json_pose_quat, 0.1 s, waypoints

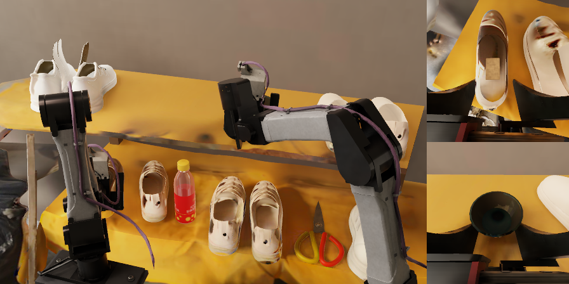R 410 41 283, 98 -4 -18, -4 -100 2, 81. L 275 436 32, 85 23 -48, 27 -96 1, 87. Camera -592 -130 827, 82 23 -52, 27 -96 0
{"right": {"position": [0.410, 0.041, 0.283], "rotation": [0.021, 0.769, -0.009, 0.639], "gripper": 0.081}, "left": {"position": [0.275, 0.436, 0.032], "rotation": [0.066, -0.852, -0.120, -0.505], "gripper": 0.087}}

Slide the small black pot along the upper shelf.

{"right": {"position": [0.397, 0.036, 0.282], "rotation": [0.017, 0.770, -0.009, 0.638], "gripper": 0.060}, "left": {"rotation": [0.068, -0.852, -0.122, -0.505]}}
